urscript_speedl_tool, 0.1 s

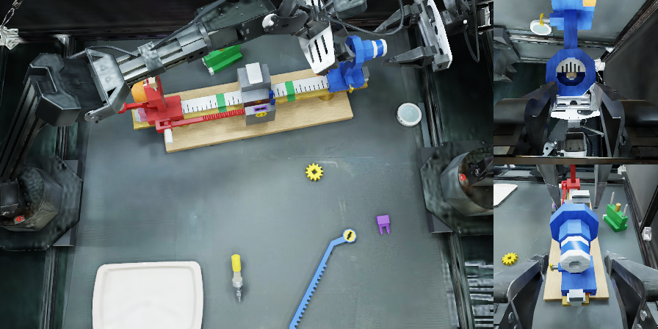R 265 701 437, -95 25 -17, -17 1 98, 59. L 188 674 427, 76 63 16, -19 -1 98, 39. Camera 885, 0 96 27, 100 0 0

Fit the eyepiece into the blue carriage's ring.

speedl(in_tool([-0.011, 0.002, -0.014, 0.00, 0.01, 0.09]), a=5) # right
rq_move(18) # right
speedl(in_tool([-0.008, -0.009, -0.025, 0.02, 0.01, 0.03]), a=5) # left
rq_move(104) # left
